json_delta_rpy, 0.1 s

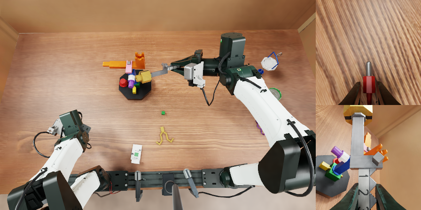R 375 -35 266, 20 94 -26, 67 6 74, 18. L 192 391 18, 22 49 -84, 91 -41 0, 18. Camera 61 25 785, 32 0 -95, -2 -100 -1

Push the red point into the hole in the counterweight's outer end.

{"right": {"grip": 0.05}, "left": {"position": {"x": 0.0, "y": -0.4, "z": 0.1}, "grip": 0.00}}
